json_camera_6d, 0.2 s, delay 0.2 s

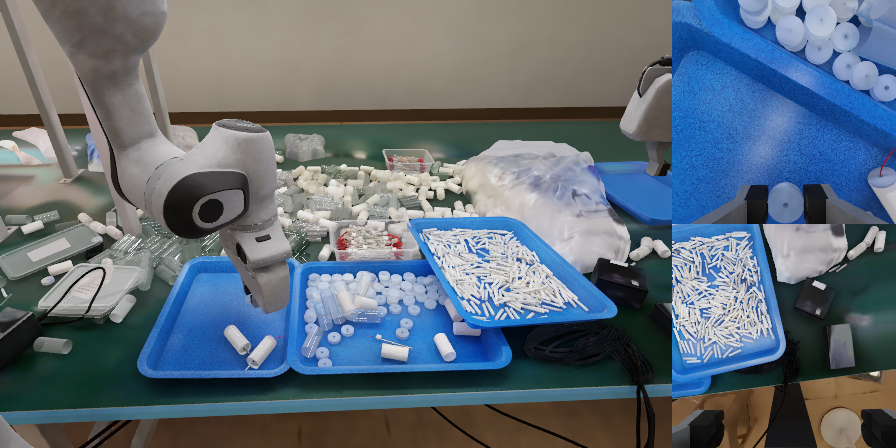R 445 -69 492, 0 87 49, 100 4 -7, 78. L -138 116 667, -5 87 50, 52 45 -73, 20. Camera 498, 0 -86 -52
{"right": {"position": [0.445, -0.069, 0.492], "rotation": [0.079, -0.491, 0.868, 0.997, 0.038, -0.069], "gripper": 0.078}, "left": {"position": [-0.138, 0.116, 0.667], "rotation": [0.853, -0.223, 0.471, 0.519, 0.449, -0.727], "gripper": 0.020}}

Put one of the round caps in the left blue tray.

{"right": {"position": [0.445, -0.069, 0.492], "rotation": [0.079, -0.491, 0.868, 0.997, 0.038, -0.069], "gripper": 0.078}, "left": {"position": [-0.147, 0.135, 0.682], "rotation": [0.830, -0.251, 0.498, 0.556, 0.429, -0.711], "gripper": 0.018}}
